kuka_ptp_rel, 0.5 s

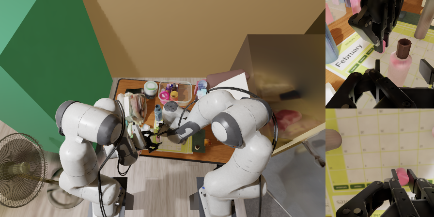R joints -1 19 31 -146 -30 159 66, 363 -45 20, 0 0 -100, 17 98 0, 21. L joints -18 18 -4 -164 -138 114 2, 304 20 45, 37 -83 -42, -91 -41 0, 65. Camera -92 5 1207, 47 -1 -88, -1 -100 1

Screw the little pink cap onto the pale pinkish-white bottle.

R: PTP_REL {A1 -10.64, A2 -5.35, A3 12.10, A4 -0.98, A5 6.42, A6 -4.18, A7 -39.70}
R: GRIP(0.5)
L: PTP_REL {A1 -0.03, A2 0.02, A3 -0.02, A4 -0.01, A5 -0.03, A6 -0.04, A7 0.11}
L: GRIP(64.4)
